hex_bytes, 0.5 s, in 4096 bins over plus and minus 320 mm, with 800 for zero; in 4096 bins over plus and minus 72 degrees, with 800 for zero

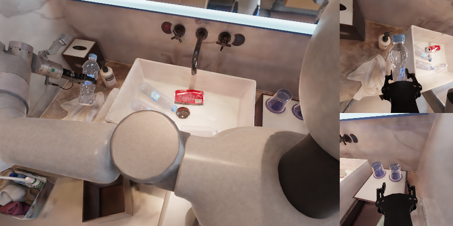R 591 609 317, 2 29 96, 100 0 -2, 71. L -349 592 529, 41 83 37, 91 -35 -22, 44. Camera 804, -1 85 53, 100 1 0

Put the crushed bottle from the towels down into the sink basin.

80080080080080080000081D83D7E47CE81E7F2FFF
